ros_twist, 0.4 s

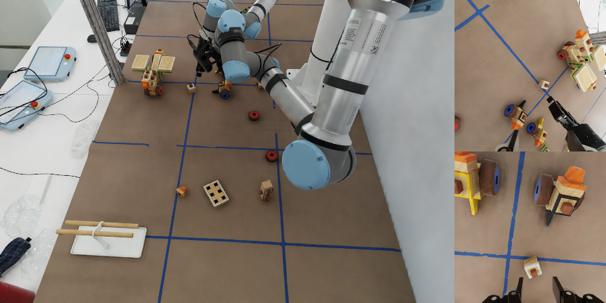R 565 40 111, 30 16 -94, -17 98 12, 45. L 478 200 283, 26 -48 -84, 64 -57 52, 65. Camera 385 1124 1007, 2 -57 -82, -100 -4 0

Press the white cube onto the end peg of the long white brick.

right_twist: {linear: {x: 0.024, y: 0.005, z: -0.043}, angular: {x: -0.11, y: -0.10, z: 0.38}}
right_gripper: {position: 0.045}
left_twist: {linear: {x: 0.000, y: 0.000, z: 0.000}, angular: {x: 0.00, y: 0.00, z: 0.00}}
left_gripper: {position: 0.066}
